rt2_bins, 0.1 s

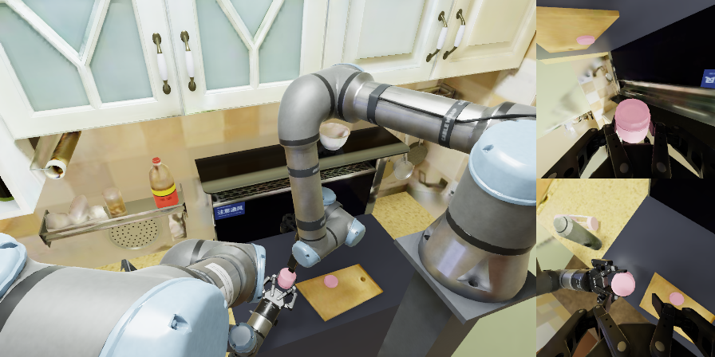R 438 -214 269, 0 23 -97, 62 -76 -18, 80. L 436 -183 214, 61 -76 23, 74 65 17, 59. Camera -214 114 1203, 75 -26 -61, -32 -95 0

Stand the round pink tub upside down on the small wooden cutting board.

0 128 128 128 128 128 128 21 128 128 128 128 128 128 197
